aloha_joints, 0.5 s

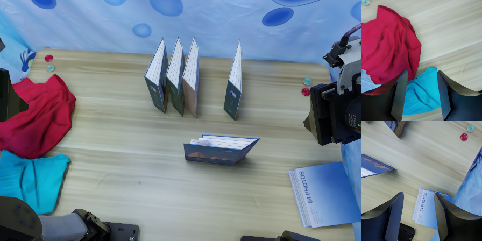R joints -10 68 82 -69 -20 -29, 259 -235 273, 58 24 -78, 41 -91 3, 46. L joints 46 89 94 -78 35 60, 265 397 249, 58 -23 -78, -34 -94 2, 46. Camera 54 -5 730, 37 7 -93, 9 -100 -4
[0.794, 1.547, 1.641, -1.362, 0.616, 1.046, 0.52, -0.180, 1.194, 1.425, -1.205, -0.347, -0.506, 0.53]

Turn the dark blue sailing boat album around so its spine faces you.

[0.806, 1.549, 1.640, -1.336, 0.648, 1.045, 0.53, 0.090, 1.286, 1.450, -1.374, -0.400, -0.891, 0.70]
